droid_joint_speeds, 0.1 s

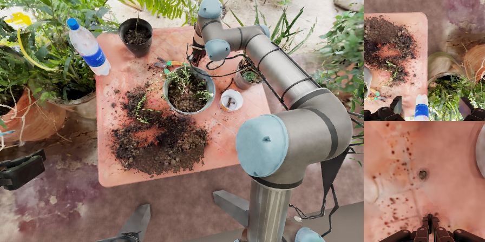R joints 93 -38 60 -111 -90 -27, 786 -134 24, -1 0 -100, -49 87 1, 9. L joints 71 -125 112 -102 -81 -15, 376 360 413, 45 1 -89, 3 100 2, 87. Camera 315 77 773, 24 -12 -96, -16 -98 8

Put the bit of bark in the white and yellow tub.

[-0.01, 0.00, -0.06, 0.05, 0.00, -0.11, 1.00, 0.00, 0.00, 0.00, 0.00, 0.00, 0.00, 0.01]
